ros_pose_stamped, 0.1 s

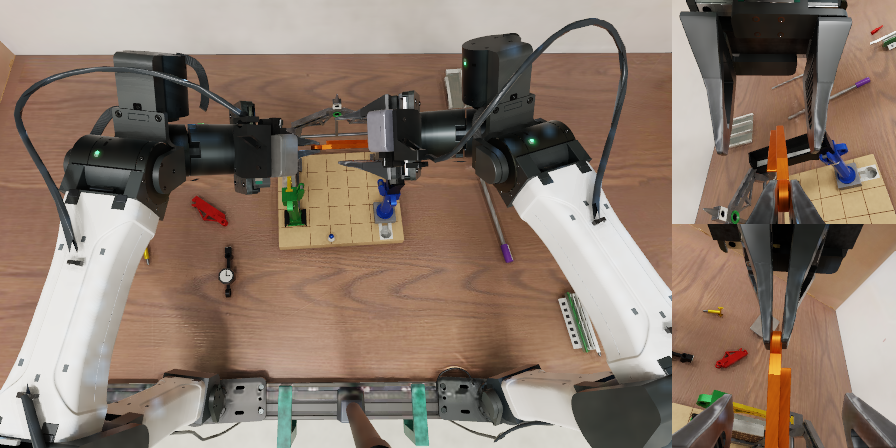R 334 15 333, 11 95 -29, 86 6 51, 52. L 319 63 341, 23 -90 -37, -88 -3 -47, 6. Camera 62 32 784, 33 -1 -94, 0 -100 0
right_pose: {position: {x: 0.3336, y: 0.0146, z: 0.3332}, orientation: {x: -0.426, y: -0.680, z: -0.537, w: 0.259}}
right_gripper: {position: 0.0516}
left_pose: {position: {x: 0.3187, y: 0.0634, z: 0.3413}, orientation: {x: 0.495, y: -0.661, z: 0.520, w: 0.215}}
left_gripper: {position: 0.0062}

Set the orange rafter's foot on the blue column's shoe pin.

right_pose: {position: {x: 0.3362, y: 0.0126, z: 0.3206}, orientation: {x: -0.447, y: -0.675, z: -0.527, w: 0.260}}
right_gripper: {position: 0.0518}
left_pose: {position: {x: 0.3185, y: 0.0635, z: 0.3414}, orientation: {x: 0.495, y: -0.661, z: 0.521, w: 0.215}}
left_gripper: {position: 0.0000}
